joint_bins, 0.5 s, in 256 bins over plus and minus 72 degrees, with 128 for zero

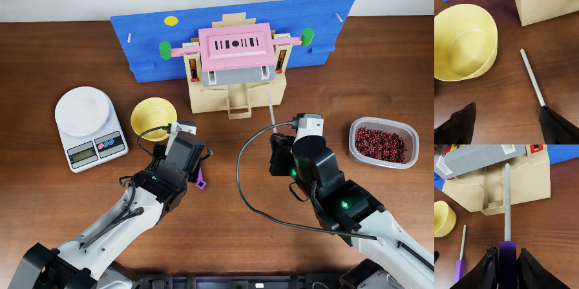R joints 32 64 36 -10 10 32, 305 -87 167, 76 28 -59, 9 -94 -33, 13. L joints -31 79 37 -15 -22 -13, 309 141 84, 63 6 -77, -9 -98 -16, 60. Camera 29 38 895, 35 1 -94, -1 -100 -1

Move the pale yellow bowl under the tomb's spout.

128 128 128 128 128 128 0 159 144 159 90 158 211 161
